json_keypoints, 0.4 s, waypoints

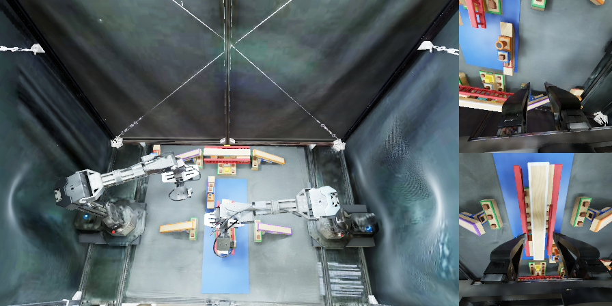R -23 5 144, 0 0 -100, 1 100 0, 50. L 164 178 152, 5 -8 -100, -22 97 -9, 27. Camera -248 -11 1233, 45 0 -89, 1 -100 1
{"right": {"points": [-22.8, 4.4, 263.9, -23.0, -30.1, 143.9, -22.1, 39.5, 144.0]}, "left": {"points": [157.7, 187.9, 271.5, 158.6, 200.8, 149.9, 168.8, 155.2, 154.2]}}

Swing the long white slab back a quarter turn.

{"right": {"points": [-23.7, 4.0, 238.2, -23.8, -29.9, 117.9, -23.3, 39.6, 118.4]}, "left": {"points": [157.6, 187.9, 271.5, 158.5, 201.4, 149.8, 168.9, 154.6, 154.3]}}
